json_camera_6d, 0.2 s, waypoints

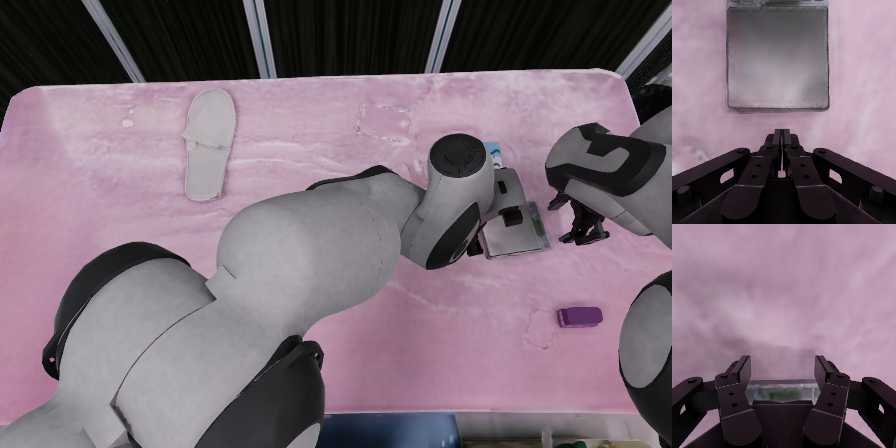R 434 -5 886, -10 39 91, 15 92 -37, 58. L 251 20 874, 30 33 90, 14 91 -38, 1. Camera 858, -2 -37 -93
{"right": {"position": [0.434, -0.005, 0.886], "rotation": [0.983, -0.099, 0.154, 0.151, 0.915, -0.373], "gripper": 0.058}, "left": {"position": [0.251, 0.020, 0.874], "rotation": [0.943, -0.243, -0.226, 0.144, 0.913, -0.380], "gripper": 0.001}}

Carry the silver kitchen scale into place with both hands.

{"right": {"position": [0.431, -0.003, 0.895], "rotation": [0.984, -0.097, 0.152, 0.147, 0.919, -0.367], "gripper": 0.058}, "left": {"position": [0.260, 0.018, 0.893], "rotation": [0.942, -0.242, -0.232, 0.145, 0.917, -0.371], "gripper": 0.001}}
